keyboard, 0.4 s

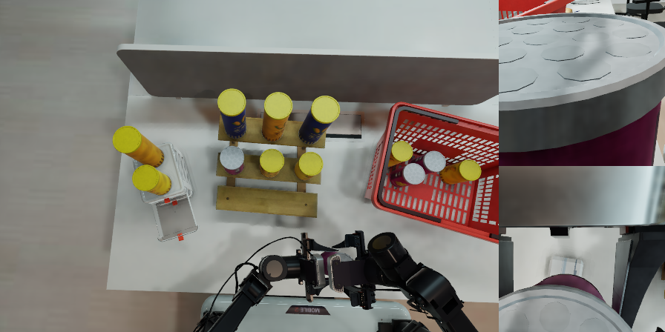R 219 797 -103, -51 86 -2, -3 0 100, 87. L 222 843 -106, 100 8 4, 4 -2 -100, 67. Camera 1079, -1 98 19, 100 1 0

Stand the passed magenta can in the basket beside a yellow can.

R> x4 L> x41
